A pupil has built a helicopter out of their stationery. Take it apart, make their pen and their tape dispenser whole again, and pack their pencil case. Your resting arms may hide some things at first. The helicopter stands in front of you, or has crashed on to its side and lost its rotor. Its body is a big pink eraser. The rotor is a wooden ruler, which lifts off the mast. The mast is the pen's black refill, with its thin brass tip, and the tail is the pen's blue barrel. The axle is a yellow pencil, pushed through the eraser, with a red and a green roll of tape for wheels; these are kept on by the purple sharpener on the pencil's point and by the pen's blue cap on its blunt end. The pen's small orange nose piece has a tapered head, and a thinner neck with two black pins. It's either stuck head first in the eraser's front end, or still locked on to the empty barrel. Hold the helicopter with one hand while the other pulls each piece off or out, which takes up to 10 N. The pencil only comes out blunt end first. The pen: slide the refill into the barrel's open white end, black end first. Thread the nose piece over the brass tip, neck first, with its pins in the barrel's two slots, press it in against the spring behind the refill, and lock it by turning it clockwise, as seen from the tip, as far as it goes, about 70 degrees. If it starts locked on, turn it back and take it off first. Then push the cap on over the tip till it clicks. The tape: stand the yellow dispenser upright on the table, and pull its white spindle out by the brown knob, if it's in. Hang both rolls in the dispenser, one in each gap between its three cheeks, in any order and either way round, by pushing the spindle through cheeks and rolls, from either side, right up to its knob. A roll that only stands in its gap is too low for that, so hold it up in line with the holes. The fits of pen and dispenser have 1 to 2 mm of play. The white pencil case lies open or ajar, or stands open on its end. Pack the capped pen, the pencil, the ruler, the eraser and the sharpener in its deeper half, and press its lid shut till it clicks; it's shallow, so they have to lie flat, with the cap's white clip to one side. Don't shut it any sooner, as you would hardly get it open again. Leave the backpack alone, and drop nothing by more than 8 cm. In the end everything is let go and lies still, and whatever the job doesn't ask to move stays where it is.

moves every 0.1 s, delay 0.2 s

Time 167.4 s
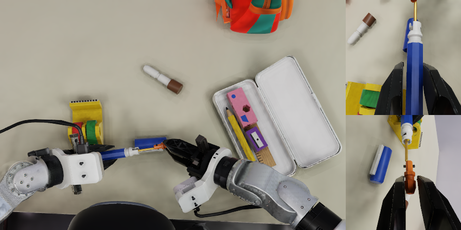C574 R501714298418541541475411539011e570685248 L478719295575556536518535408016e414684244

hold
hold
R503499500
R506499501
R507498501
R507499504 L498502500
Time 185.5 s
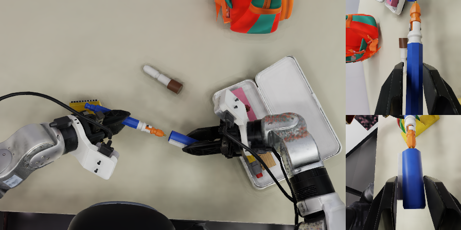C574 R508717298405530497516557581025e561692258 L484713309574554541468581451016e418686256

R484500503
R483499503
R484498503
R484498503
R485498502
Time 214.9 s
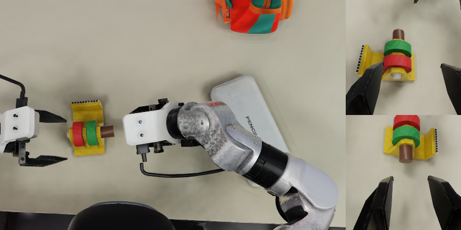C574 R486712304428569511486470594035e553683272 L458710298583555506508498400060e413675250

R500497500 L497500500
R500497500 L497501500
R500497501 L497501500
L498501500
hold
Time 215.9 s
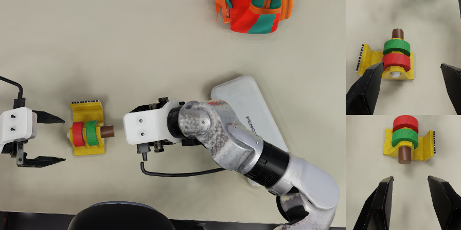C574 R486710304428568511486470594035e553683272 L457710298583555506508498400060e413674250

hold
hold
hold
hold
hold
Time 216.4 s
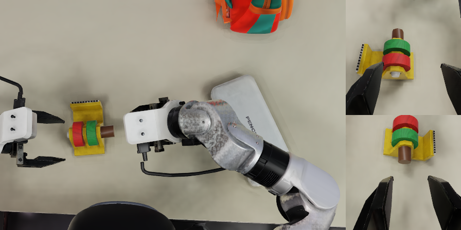C574 R486710304428568511486470594035e553683272 L457710298583555506508498400060e413674250

hold
hold
hold
hold
hold
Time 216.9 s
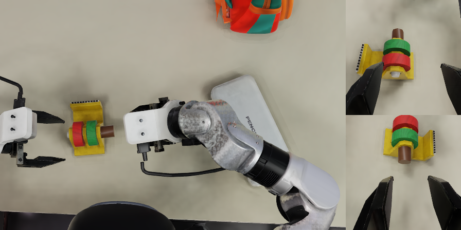C574 R486710304428568511486470594035e553683272 L457710298583555506508498400060e413674250

done
